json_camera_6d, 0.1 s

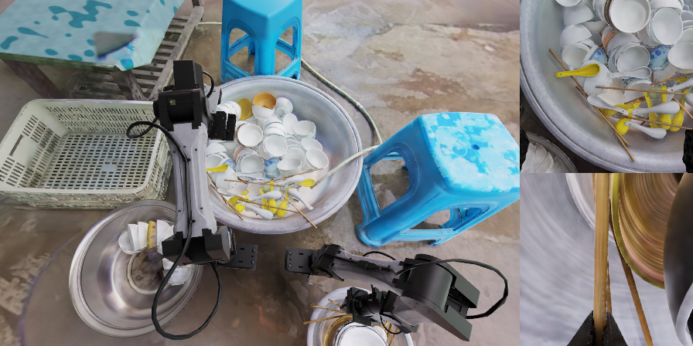R 293 474 841, -37 53 76, -17 77 -62, 5. L -128 -117 656, 4 -3 100, 100 7 -4, 94. Camera 1101, 2 -45 -89
{"right": {"position": [0.293, 0.474, 0.841], "rotation": [0.913, 0.358, 0.196, -0.169, 0.768, -0.618], "gripper": 0.005}, "left": {"position": [-0.128, -0.117, 0.656], "rotation": [0.069, -0.997, -0.029, 0.997, 0.070, -0.038], "gripper": 0.094}}

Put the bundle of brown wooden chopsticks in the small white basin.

{"right": {"position": [0.291, 0.472, 0.841], "rotation": [0.911, 0.359, 0.205, -0.166, 0.773, -0.613], "gripper": 0.000}, "left": {"position": [-0.128, -0.117, 0.656], "rotation": [0.069, -0.997, -0.029, 0.997, 0.071, -0.039], "gripper": 0.094}}
